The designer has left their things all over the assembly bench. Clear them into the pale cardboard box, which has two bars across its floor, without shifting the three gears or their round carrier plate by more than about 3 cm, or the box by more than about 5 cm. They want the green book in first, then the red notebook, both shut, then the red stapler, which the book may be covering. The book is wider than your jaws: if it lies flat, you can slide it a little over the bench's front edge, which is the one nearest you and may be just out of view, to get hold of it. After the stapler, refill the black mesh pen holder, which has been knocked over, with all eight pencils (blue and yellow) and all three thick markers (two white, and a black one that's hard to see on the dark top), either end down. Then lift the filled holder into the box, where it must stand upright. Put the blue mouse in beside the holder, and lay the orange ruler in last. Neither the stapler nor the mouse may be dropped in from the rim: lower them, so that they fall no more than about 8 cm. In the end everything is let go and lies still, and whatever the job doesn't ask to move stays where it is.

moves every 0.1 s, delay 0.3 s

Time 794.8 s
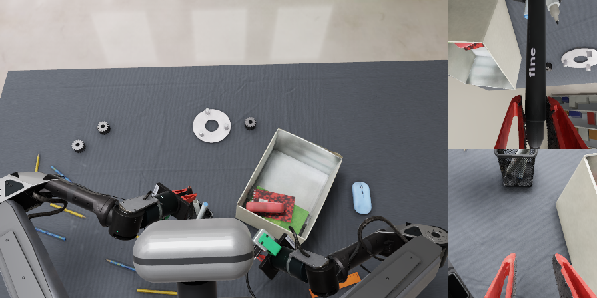C565 R522762301450576540562499579030 L477739333548573549421512560015

L503500499
L503500499
hold
hold
hold
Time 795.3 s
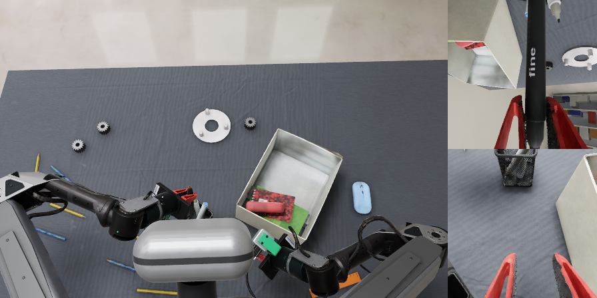C565 R522762301450576540562499579030 L478739333548572549421512560015

hold
L500506500
L499512499
L499517498
L498518498
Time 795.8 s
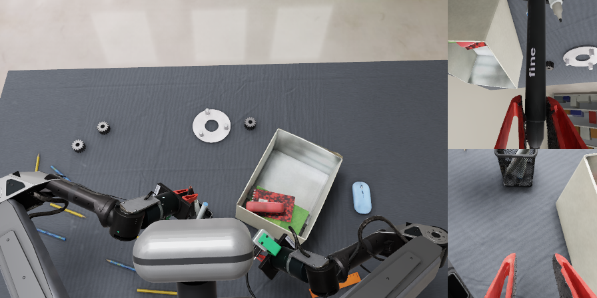C565 R522762301450576540562499579030 L478739333549572549421512560015

L498518498
L497519498
L497519498
L497515499
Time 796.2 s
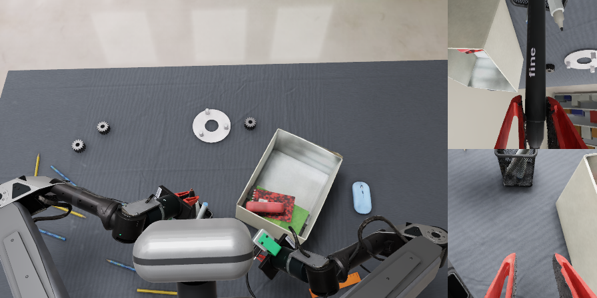C565 R522762301450576540562499579030 L478744332549572549422512561015

L497515500
L496516501
L495518500
L495519500
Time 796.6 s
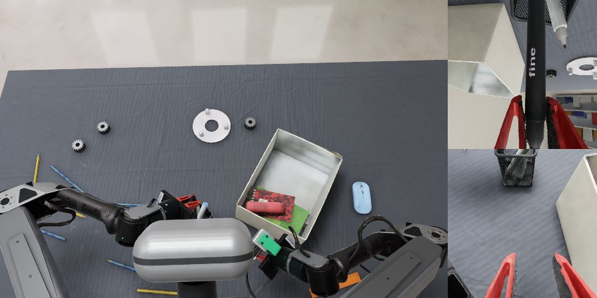C565 R522762301450576540562499579030 L479750331550572549422512562015

L495519500
L495519500
L495520500
L495516500
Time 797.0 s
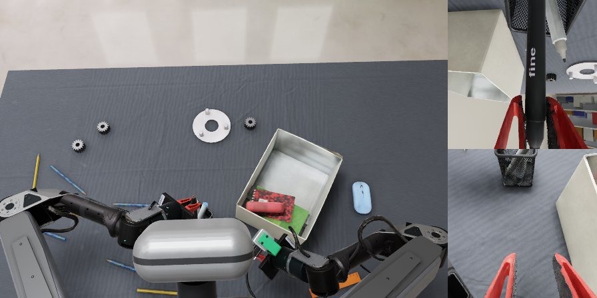C565 R522762301450576540562499579030 L479755331550571549422512562015

L495516499
L495516500
L495518500
L495519499
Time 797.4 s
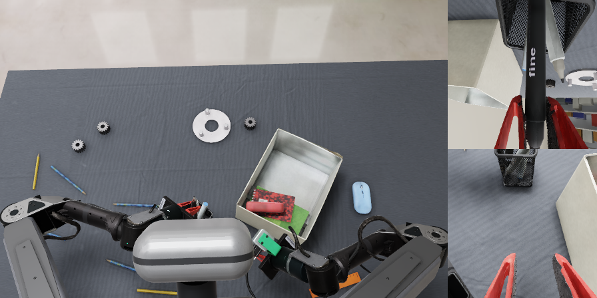C565 R522762301450576540562499579030 L478761331550572549422512562015

L495519500
L496519499
L495519500
L496515499
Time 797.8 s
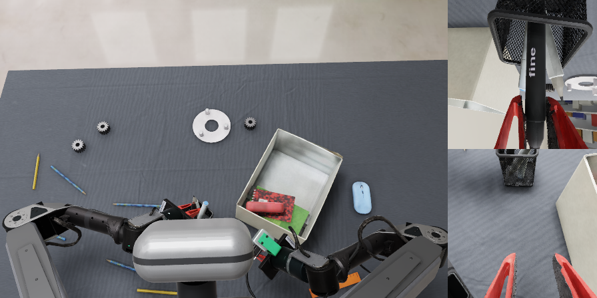C565 R522762301450576540562499579030 L478766330550572549422512562015

L495511500
L496509500
L496506501499499501516
L496504500499499501516
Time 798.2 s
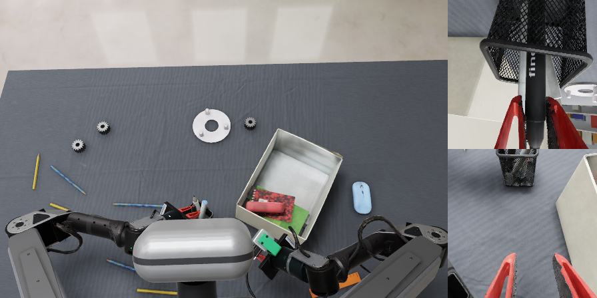C565 R522762301450576540562499579030 L478771330550572549422512561015

L497502501500499501513
L497502501
L490480494
L483458487
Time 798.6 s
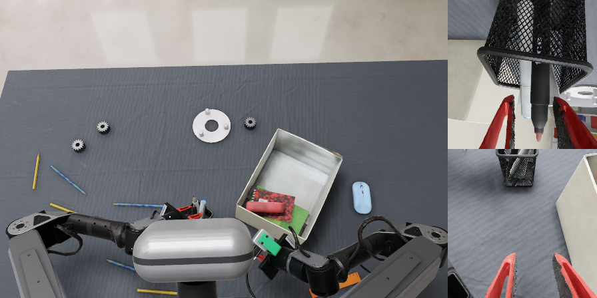C565 R522762301450576540562499579030 L478773330549572549422512561029

L487446493495496502500
L491448503490492505500
L498446509490491507500
L503443508491492506500
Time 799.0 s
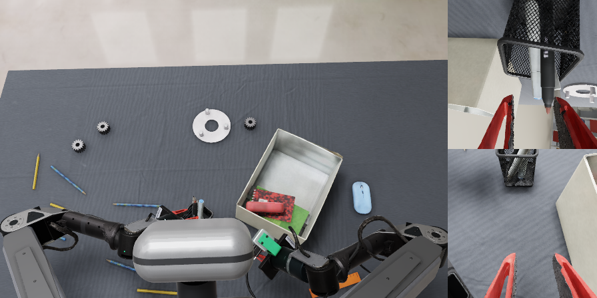C565 R522762301450576540562499579030 L474765325548575546420515559030

L504461508497496504500
L504480509
L502497502
hold
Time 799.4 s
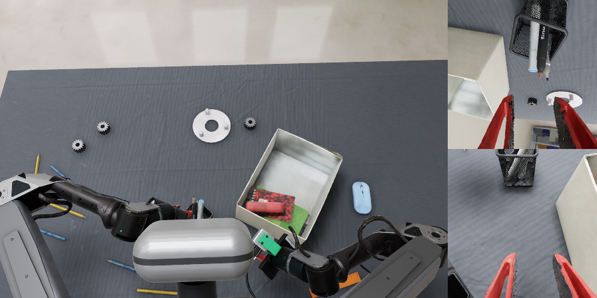C565 R522762301450576540562499579030 L472748325537586536413519545030

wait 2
L497504502497497500500
L487515506490491501500
L473530512481483502500
L458544514472474502500
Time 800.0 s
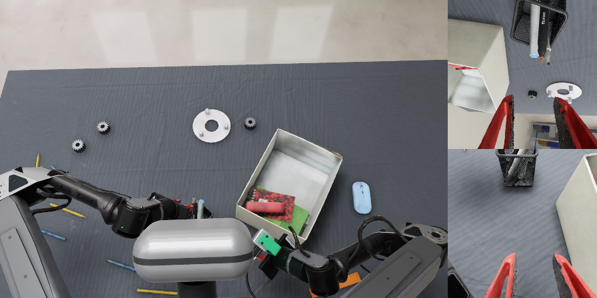C565 R522762301450576540562499579030 L473745327536586537412517545030

L446554513466467502500
L438560507461462501500
L433561500459459499500
L430558494460456497500
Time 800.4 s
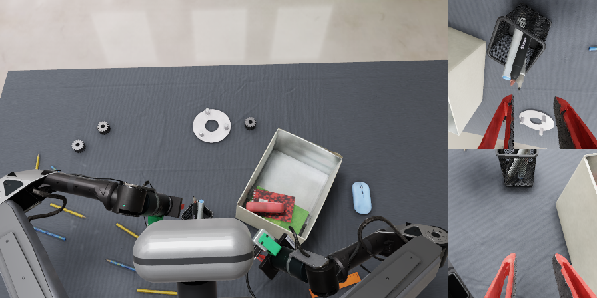C565 R522762301450576540562499579030 L463757329528594519404525516030

L429553491463456497500
L432546489467458497500
L439538490474463498500
L451529491481471499500
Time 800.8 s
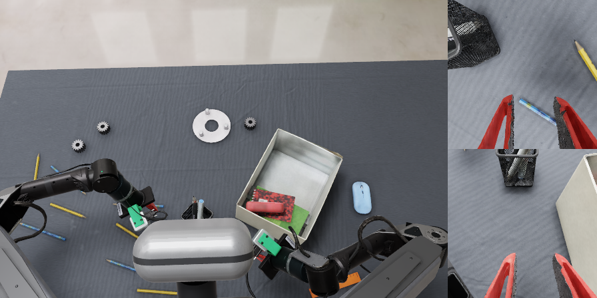C565 R522762301450576540562499579030 L441778328533593482415521452030

L466518493489482500500
L483508496495492500500
L494502498
L497501500
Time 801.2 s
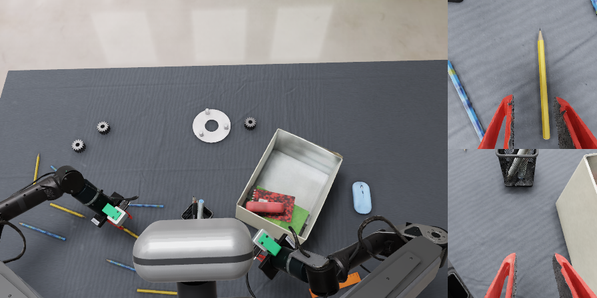C565 R522762301450576540562499579030 L421790325548583471445502416030

L498500500
L498500500
hold
hold
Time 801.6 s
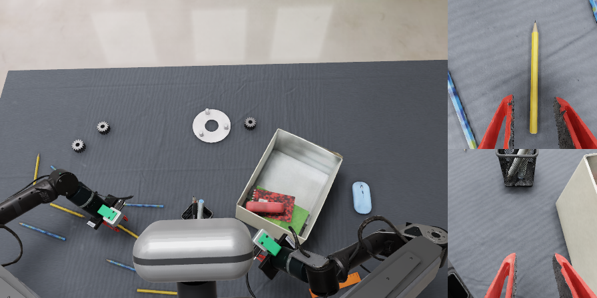C565 R522762301450576540562499579030 L419792324549582470449500414030

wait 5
L501506499
L501512498
L502516496
L503517496
L504513497
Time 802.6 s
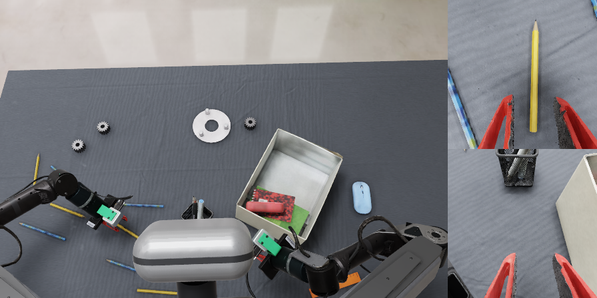C565 R522762301450576540562499579030 L419792324550582471450500414030

L504513498
L503515500
L503515500
L504511499
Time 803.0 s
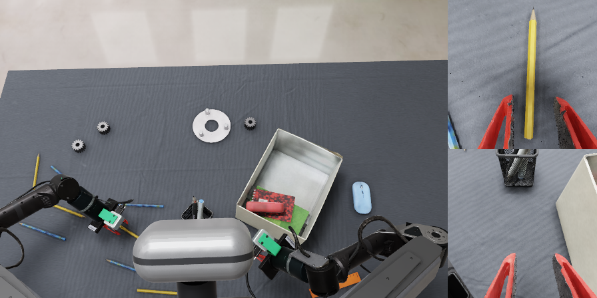C565 R522762301450576540562499579030 L418798323550582471450500413030

L504508499
L503504500500501500470
L503503500500501500470
L502503499500502500483
